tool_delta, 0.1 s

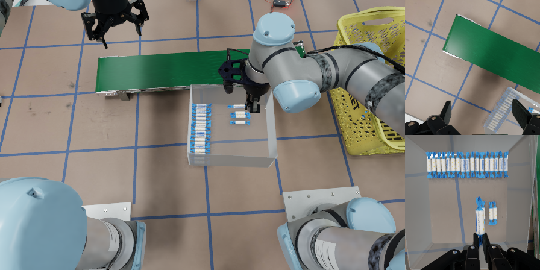R 136 724 405, -1 100 0, 4 0 100, 11. L -210 554 503, -5 100 -2, 88 5 48, 89. Camera 897, -1 92 39, 100 1 0

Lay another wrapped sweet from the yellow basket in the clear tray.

R508491504500500500489 L500500500500500500501
